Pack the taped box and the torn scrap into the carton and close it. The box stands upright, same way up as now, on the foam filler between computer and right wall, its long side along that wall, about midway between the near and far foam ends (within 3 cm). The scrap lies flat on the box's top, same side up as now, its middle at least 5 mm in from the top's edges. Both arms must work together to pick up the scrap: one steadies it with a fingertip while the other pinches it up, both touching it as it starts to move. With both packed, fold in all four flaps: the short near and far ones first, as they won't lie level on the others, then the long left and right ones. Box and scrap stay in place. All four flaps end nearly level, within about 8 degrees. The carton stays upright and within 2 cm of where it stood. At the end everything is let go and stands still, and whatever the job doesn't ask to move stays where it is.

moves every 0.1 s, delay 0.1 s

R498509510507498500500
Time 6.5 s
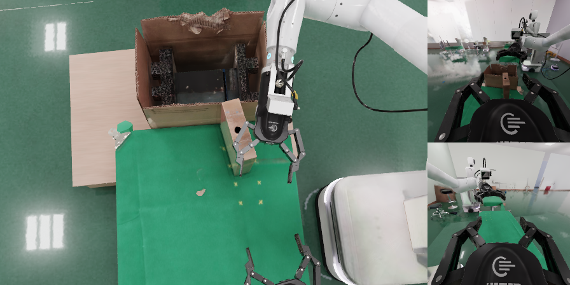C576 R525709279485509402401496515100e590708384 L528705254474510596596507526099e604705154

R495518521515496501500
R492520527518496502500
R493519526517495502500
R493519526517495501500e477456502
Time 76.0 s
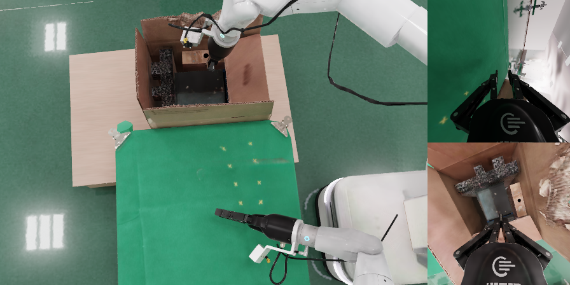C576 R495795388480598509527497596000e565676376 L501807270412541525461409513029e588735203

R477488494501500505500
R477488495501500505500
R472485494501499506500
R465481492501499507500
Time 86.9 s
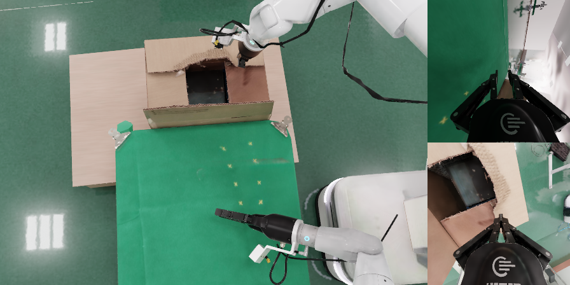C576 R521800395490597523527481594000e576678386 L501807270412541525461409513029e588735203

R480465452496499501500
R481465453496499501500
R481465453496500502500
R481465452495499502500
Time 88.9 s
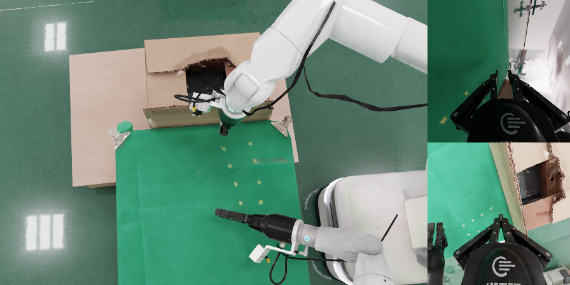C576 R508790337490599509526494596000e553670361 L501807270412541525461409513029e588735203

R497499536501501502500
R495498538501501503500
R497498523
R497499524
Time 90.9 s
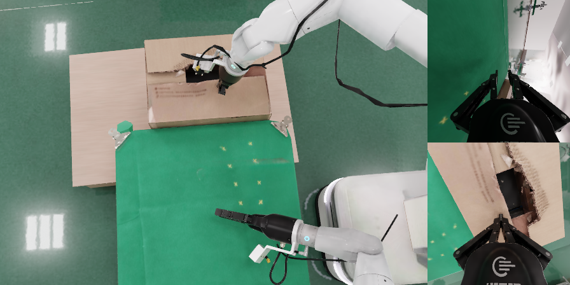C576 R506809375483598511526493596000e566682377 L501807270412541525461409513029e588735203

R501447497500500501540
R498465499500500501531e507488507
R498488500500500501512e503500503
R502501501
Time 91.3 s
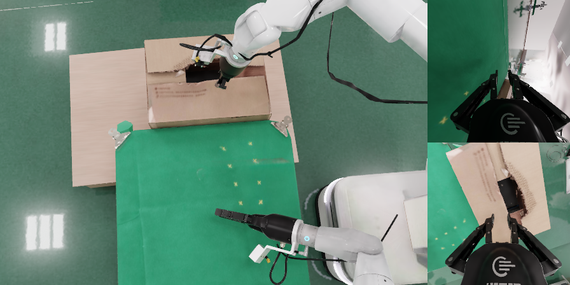C576 R505794374481598511526494596038e569675380 L501807270412541525461409513029e588735203

R502501501
hold
hold
hold
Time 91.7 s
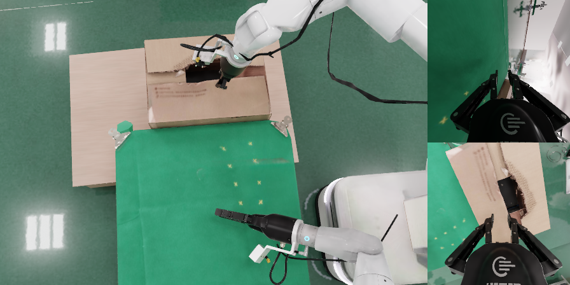C576 R506794374482598511526494596039e569675380 L501807270412541525461409513029e588735203

hold
hold
hold
hold
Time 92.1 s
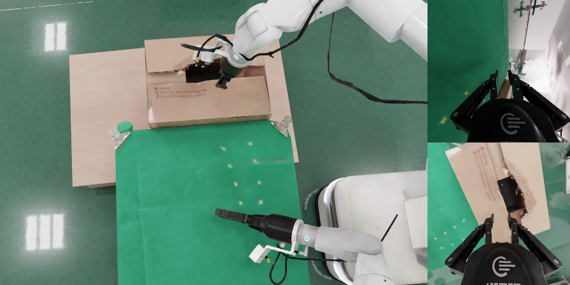C576 R506794374482598511526494596039e569675381 L501807270412541525461409513029e588735203

hold
hold
hold
hold
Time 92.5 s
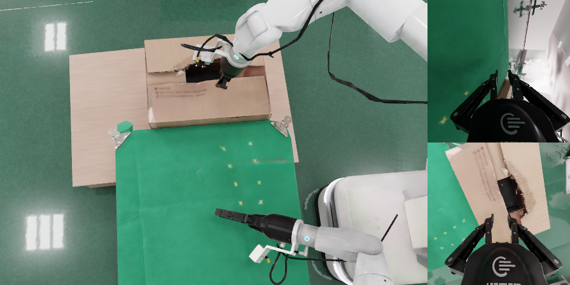C576 R506794374482598511526494596039e569675381 L501807270412541525461409513029e588735203

hold
hold
hold
hold
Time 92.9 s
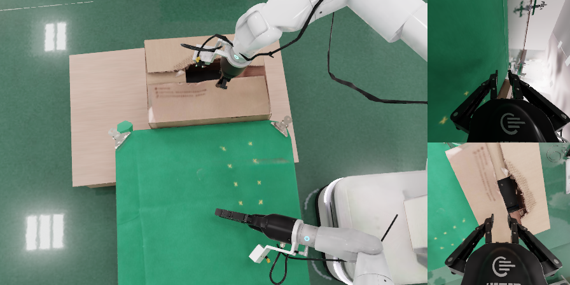C576 R506794374482598511526494596039e569675381 L501807270412541525461409513029e588735203

done
